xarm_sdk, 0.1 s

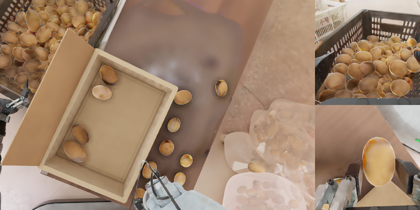R 130 -214 66, -27 17 -95, -44 85 27, 44. L 543 207 103, 95 -16 -27, -16 -99 0, 101. Camera 437 -155 1000, 2 -12 -99, 0 -99 12
right.set_servo_cartesian([130.0, -214.2, 66.0, 164.0, -8.9, -150.1])
right.set_gripper_position(365)
left.set_servo_cartesian([542.8, 207.3, 102.7, 179.1, -74.1, -8.6])
left.set_gripper_position(850)

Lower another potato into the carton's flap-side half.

right.set_servo_cartesian([127.5, -214.7, 67.0, 164.0, -9.1, -150.1])
right.set_gripper_position(265)
